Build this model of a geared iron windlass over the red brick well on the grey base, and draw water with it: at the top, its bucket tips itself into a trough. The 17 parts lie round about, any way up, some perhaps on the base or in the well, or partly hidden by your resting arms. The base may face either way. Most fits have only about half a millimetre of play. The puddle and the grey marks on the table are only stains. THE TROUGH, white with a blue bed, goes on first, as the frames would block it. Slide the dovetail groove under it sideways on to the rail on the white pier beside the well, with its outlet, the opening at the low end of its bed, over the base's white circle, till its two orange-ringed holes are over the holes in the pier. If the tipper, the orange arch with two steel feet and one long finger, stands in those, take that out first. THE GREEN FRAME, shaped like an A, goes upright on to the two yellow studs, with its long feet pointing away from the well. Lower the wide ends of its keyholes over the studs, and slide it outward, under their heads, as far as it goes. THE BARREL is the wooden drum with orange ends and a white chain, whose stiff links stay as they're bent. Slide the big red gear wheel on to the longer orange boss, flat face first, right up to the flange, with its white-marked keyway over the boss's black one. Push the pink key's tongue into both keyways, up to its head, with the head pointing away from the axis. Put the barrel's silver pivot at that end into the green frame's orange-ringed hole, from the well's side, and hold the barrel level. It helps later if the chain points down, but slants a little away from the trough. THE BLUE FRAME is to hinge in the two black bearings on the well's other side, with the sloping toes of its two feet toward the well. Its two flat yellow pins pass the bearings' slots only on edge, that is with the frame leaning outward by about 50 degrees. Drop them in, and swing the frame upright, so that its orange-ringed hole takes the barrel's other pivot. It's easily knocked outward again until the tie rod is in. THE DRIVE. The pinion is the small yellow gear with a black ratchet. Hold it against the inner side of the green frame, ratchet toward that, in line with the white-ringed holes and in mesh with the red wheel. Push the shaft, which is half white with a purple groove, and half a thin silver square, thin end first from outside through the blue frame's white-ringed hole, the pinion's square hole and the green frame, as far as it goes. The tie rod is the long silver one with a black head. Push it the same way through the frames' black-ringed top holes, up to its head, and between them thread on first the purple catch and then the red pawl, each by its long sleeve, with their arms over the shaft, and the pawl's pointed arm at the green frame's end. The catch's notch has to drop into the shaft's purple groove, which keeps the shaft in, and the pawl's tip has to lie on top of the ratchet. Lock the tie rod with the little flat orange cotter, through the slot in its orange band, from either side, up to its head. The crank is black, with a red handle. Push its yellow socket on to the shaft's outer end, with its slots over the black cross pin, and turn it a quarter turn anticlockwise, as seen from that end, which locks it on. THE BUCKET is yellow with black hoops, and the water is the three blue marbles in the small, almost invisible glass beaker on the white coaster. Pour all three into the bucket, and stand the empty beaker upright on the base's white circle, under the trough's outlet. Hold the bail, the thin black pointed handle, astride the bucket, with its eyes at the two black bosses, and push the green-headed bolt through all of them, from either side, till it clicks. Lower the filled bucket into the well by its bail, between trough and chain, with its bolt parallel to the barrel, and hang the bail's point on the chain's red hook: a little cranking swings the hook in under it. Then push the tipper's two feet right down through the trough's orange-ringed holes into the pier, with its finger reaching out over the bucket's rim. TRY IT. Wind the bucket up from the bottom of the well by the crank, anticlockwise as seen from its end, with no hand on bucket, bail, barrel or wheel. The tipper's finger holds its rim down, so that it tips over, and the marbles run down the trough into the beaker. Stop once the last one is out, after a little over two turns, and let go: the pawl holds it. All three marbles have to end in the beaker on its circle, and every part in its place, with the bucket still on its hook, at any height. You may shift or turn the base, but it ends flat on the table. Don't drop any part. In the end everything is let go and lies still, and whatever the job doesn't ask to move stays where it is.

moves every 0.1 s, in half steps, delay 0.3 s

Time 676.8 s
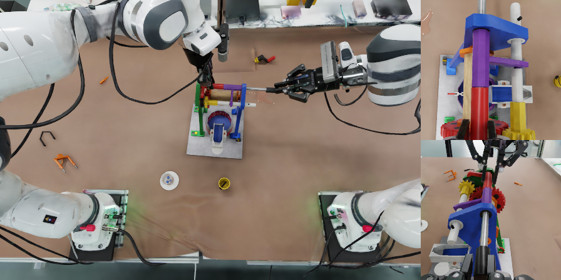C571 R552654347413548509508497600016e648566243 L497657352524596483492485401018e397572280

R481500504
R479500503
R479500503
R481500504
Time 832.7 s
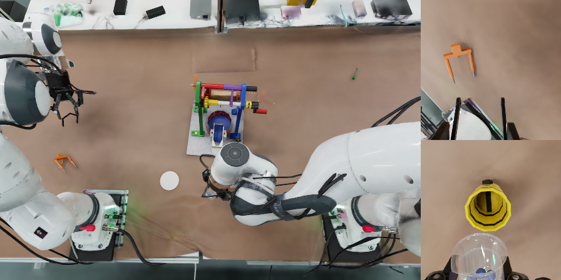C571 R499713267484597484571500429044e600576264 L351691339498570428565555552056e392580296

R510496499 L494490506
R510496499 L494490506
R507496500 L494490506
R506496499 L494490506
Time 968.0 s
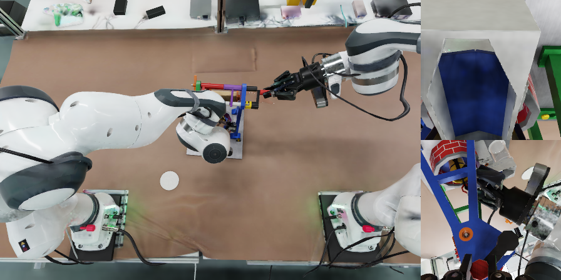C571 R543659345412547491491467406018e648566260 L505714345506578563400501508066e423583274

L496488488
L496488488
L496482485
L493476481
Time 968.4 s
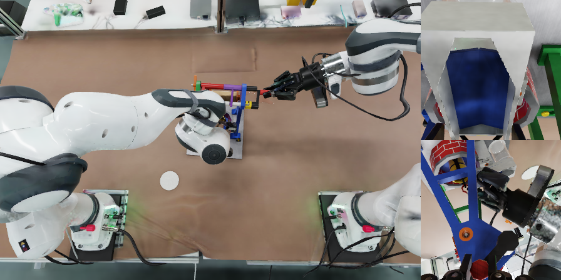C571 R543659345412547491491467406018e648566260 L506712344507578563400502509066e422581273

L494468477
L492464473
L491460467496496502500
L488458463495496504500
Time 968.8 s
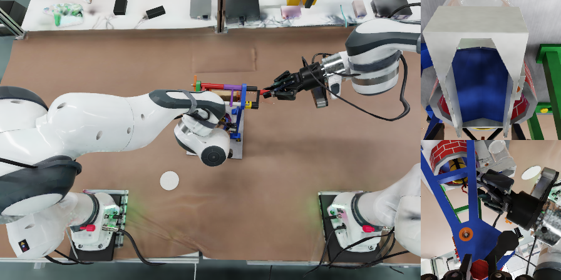C571 R543659345412547491491467406018e648566260 L506709342508577563400502510066e420580272

L487450458497498505500
L487444455496498507500
L464460464496498507500
L441476473496496507500
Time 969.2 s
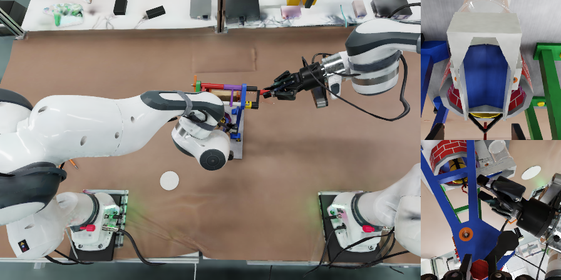C571 R543659345412547491491467406018e648566260 L506703338508577564400503509066e417577269

L414492481493494507500
L398500487489492509500
L421500493488492507500
L420498494488490507500
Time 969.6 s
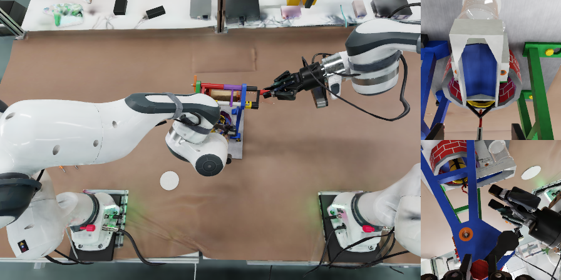C571 R543659345412547491491467406018e648566260 L502697334508576564400502509066e411573265

L418496493487490506500
L424498495487492506500
L415496494484490506500
L411496493481490507500
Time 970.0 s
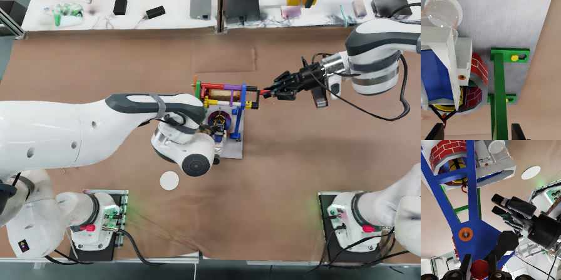C571 R543659345412547491491467406018e648566260 L490697333503578563400500504066e404569263

L412494494482490505500
L410494495482488505500
L406494493481488507500
L405494491481488507500
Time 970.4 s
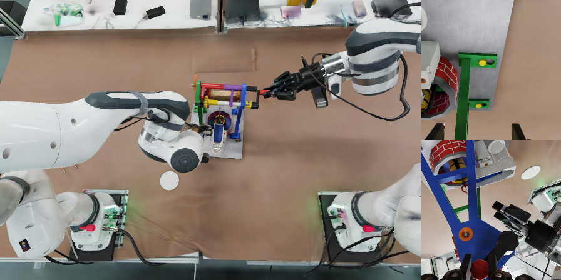C571 R543659345412547491491467406018e648566260 L477697332496581559400496499066e398567260

L427492494484490506500
L424492495484488506500
L420492494482488505500
L407492495481486507500
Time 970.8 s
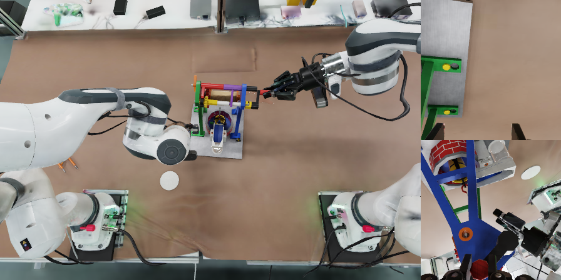C571 R543659345412547491491467406018e648566260 L463697332490584553401493493066e390565258

L425490498484488506500
L420488497484488506470
L418488496483486508470
L410490495480484508472
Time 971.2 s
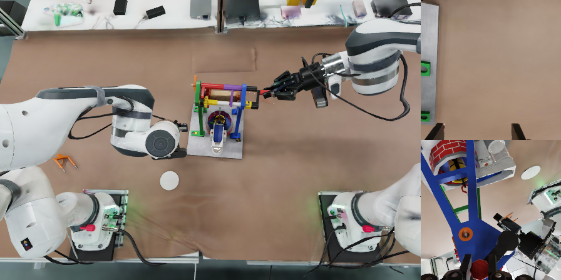C571 R543659345412547491491467406018e648566260 L452697332484587547401489487066e384564255

L426490496482488505487
L426490496482488505500
L420490494479486506500
L411490493478484507500
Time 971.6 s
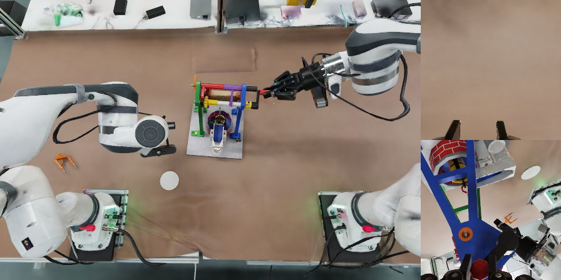C571 R543659345412547491491467406018e648566260 L439697332477588541403484480036e378564253

L428490495482486505500
L428490495482486502500
L423492492481484504500
L413492493478484504500e476502479
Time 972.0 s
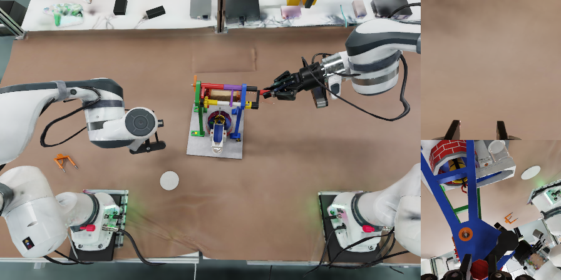C571 R543659345412547491491467406018e648566260 L426697331470590533406478475037e373564251

L431492495481486504500
L430492494479486503500
L425492493479484503500
L416492492478482504500
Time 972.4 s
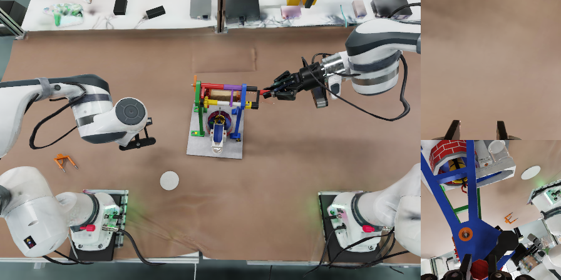C571 R543659345412547491491467406018e648566260 L416697331465590526409473469037e370564249

L434492494480486501500
L434492494480486501500
L430492494479484503500
L419492492476480503500
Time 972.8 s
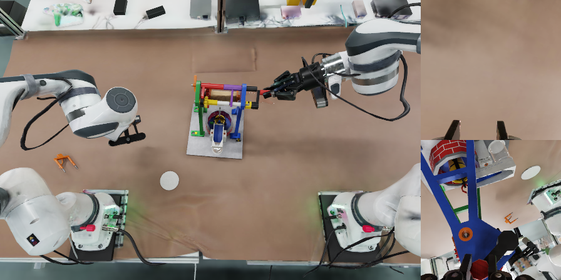C571 R543659345412547491491467406018e648566260 L403697331459590516413467464037e368564248

L437492497480484501500
L435492500478484500500
L431492502477482502500
L421492503476478503500
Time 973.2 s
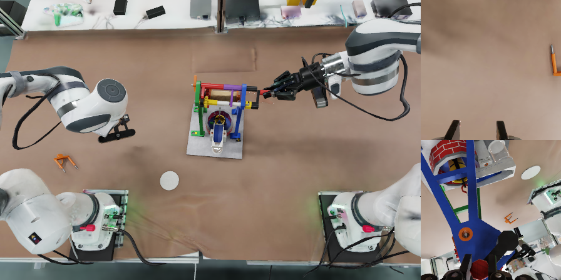C571 R543659345412547491491467406018e648566260 L391697330454589506418460460037e367564248

L439494505479482503500
L437498508478482504500
L432502508475480505500
L420506509474478507500
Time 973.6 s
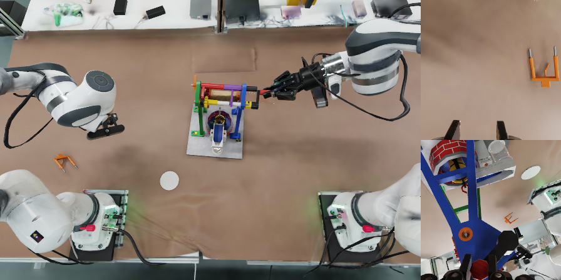C571 R543659345412547491491467406018e648566260 L377696328451587494423454455037e366564248

L436506513477482506500
L433508513477480506500
L428508510474478507500
L418508510473476508500
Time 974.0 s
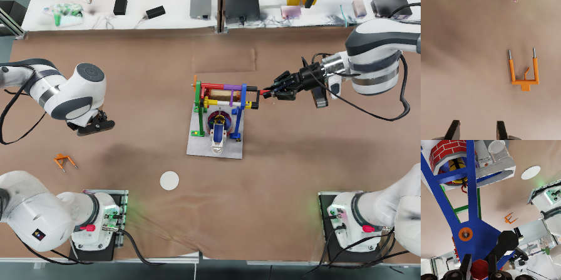C571 R543659345412547491491467406018e648566260 L365696327449584483429447452037e367564251

L435508512475480505500
L432512512475478505500
L428514510474476507500
L420516509473474508500
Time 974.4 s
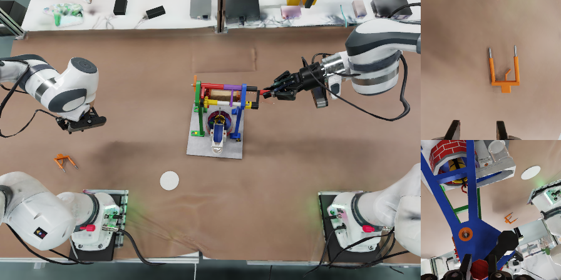C571 R543659345412547491491467406018e648566260 L355697327447580473436441451037e370564256

L413526507469470510500
L413534507466468511500
L427536509469472510500
L453550509473476508500
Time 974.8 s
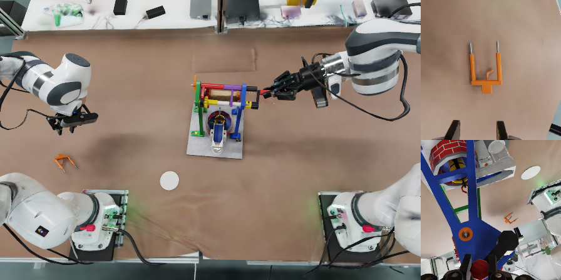C571 R543659345412547491491467406018e648566260 L342699325447573458446432450037e376566267

L481556507477480506500
L499558504481482504500
L506550506484486502500
L506542506488490499500
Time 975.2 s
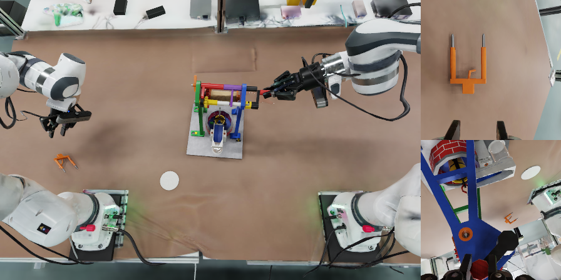C571 R543659345412547491491467406018e648566260 L331704323449564443457423452037e382571282

L503536502492492497500
L503530502496494495500
L504528501499494494500
L506530502500494493500
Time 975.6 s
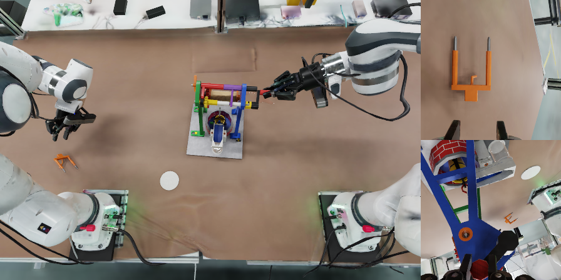C571 R543659345412547491491467406018e648566260 L330710322449558436462418456037e388576292

L507532500500494493500
L507534497500494493500
L508532498500494493500
L509528501502494494500
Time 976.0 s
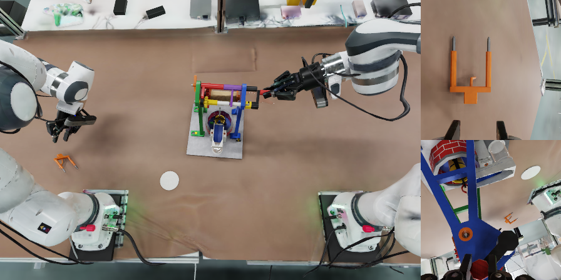C571 R543659345412547491491467406018e648566260 L330711320449556435463417457037e388578294

L509524504502494494500
L511522505502494494500
L511522505502494494500
L510522507502494494500
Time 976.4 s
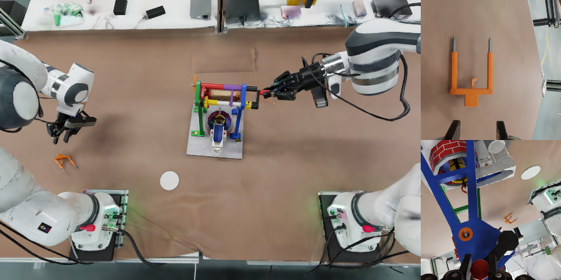C571 R543659345412547491491467406018e648566260 L329713319449556435463417458037e388578295

L510522507502494494500
L510522507502494494500
L510522507502494494500
L511522505502494494500
L506518506501496496500
L503510507
L502506508
L503504509
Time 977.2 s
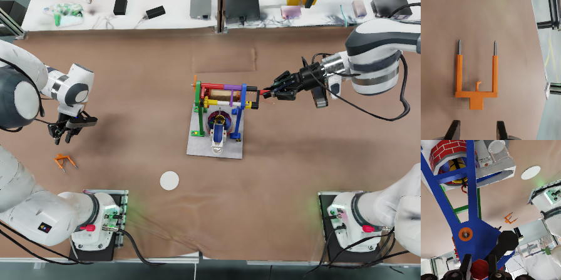C571 R543659345412547491491467406018e648566260 L330714319451558435463418456037e389579295

L503504509
L503504509
L503504509
L502504508
L498502506
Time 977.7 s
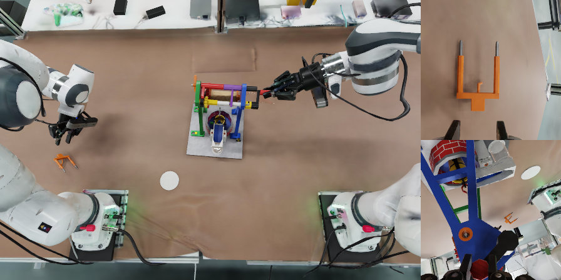C571 R543659345412547491491467406018e648566260 L330715319451558435463418456037e389579296

L498502503
hold
hold
hold
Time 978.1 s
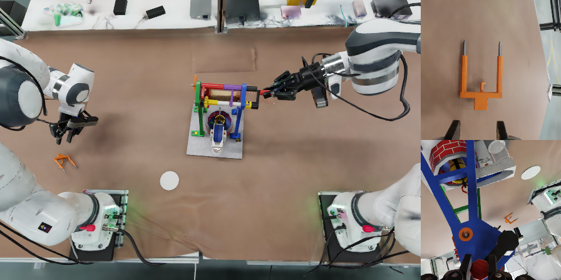C571 R543659345412547491491467406018e648566260 L331715320452558434463419455037e389579296

hold
hold
L492508487
L482520476
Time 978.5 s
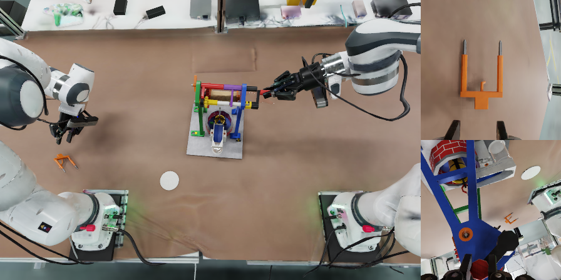C571 R543659345412547491491467406018e648566260 L330716320452558434462419456037e389580297

L476530464500502500500
L469538453
L469534453
L468528457
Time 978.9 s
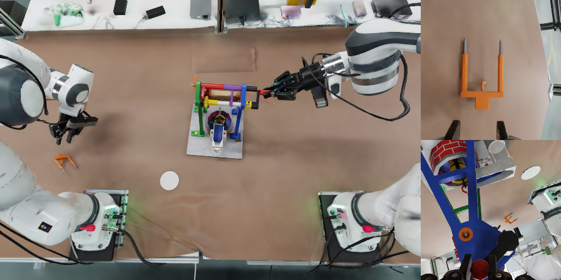C571 R543659345412547491491467406018e648566260 L330717319452558434462419456037e389580297

L470518466501506503500
L473512472502506504500
L472508477502508504500
L474506478501508506500
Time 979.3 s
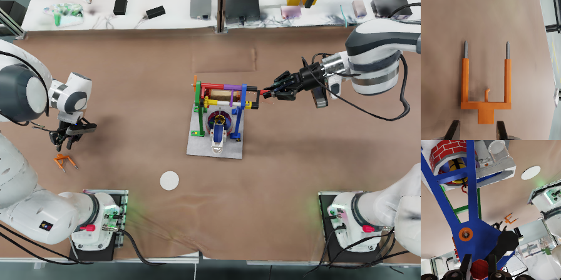C571 R543659345412547491491467406018e648566260 L327723313454559433461419455037e388582300

L476502482501506506500
L478502483501506506500
L476502482501506506500
L476504482501506506500
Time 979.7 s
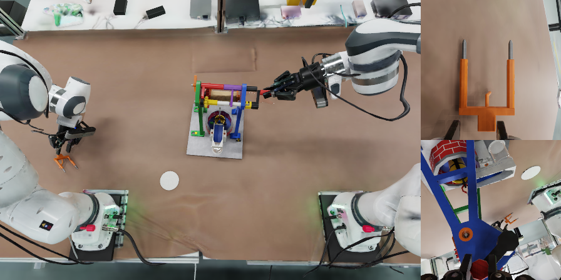C571 R543659345412547491491467406018e648566260 L325725311454559434461420455037e388583301

L476504482501506506500
L478500486501506506500
L482496488501506506500
L484494492501506506500
